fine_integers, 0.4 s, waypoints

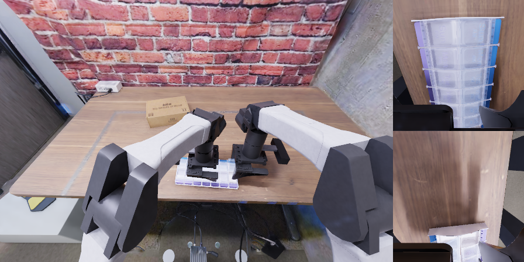R 399 -101 38, -13 1 -99, -99 9 13, 74. L 394 -34 32, 2 0 -100, 100 -8 2, 74. Camera 109 21 544, 69 2 -73, 2 -100 -2
39916,-10108,3808,20599,-22471,-1510,7388,39441,-3394,3189,23002,21188,170,7394

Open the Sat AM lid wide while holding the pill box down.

36057,-9795,6724,20122,-21992,-2930,7396,38256,-2203,713,23732,21736,153,7398
